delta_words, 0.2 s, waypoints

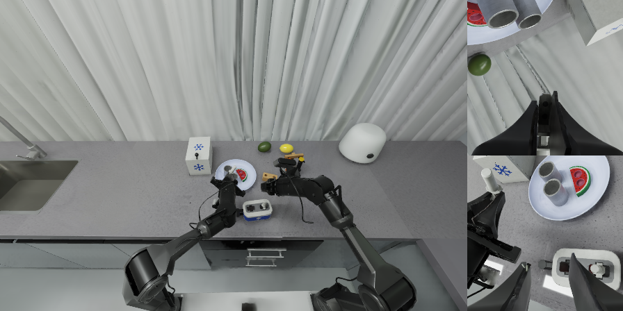R 112 572 378, -50 71 49, 86 44 25, 29. L -35 625 466, 1 33 95, -87 -47 17, 9. Camera 822, -2 73 68, 100 2 0

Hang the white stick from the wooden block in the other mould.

R right 2 up 20 away 3 tipaway 2 cw 6 tipleft 3 open 1 L right 31 up 1 near 25 cw 5 close 9
